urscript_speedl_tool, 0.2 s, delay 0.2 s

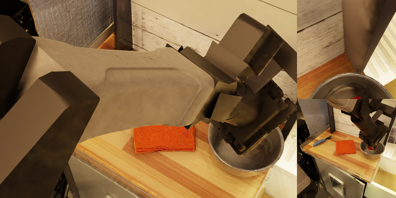R 148 559 338, 57 76 31, 48 0 -88, 35. Camera 605, 0 81 59, 100 0 0

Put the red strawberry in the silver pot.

speedl(in_tool([-0.004, -0.002, 0.001, 0.00, 0.00, 0.00]), a=5)
rq_move(255)
